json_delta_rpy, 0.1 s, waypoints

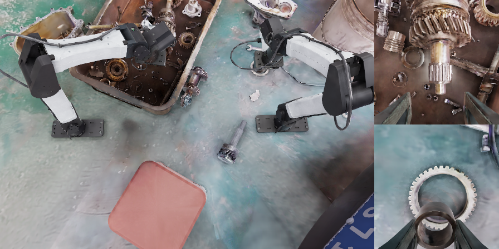R 233 -336 49, 21 0 -98, 5 -100 1, 38. L 242 86 124, 45 -5 -89, -13 -99 -2, 54. Camera -240 -30 894, 27 0 -96, -2 -100 -1

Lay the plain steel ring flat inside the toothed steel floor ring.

{"right": {"position": {"x": 16.2, "y": -1.6, "z": -5.2}, "rotation": {"roll": 0.4, "pitch": -0.7, "yaw": 2.0}, "grip": 0.31}, "left": {"position": {"x": -0.7, "y": 0.2, "z": -0.3}, "rotation": {"roll": 0.0, "pitch": 0.3, "yaw": -0.1}, "grip": 0.56}}
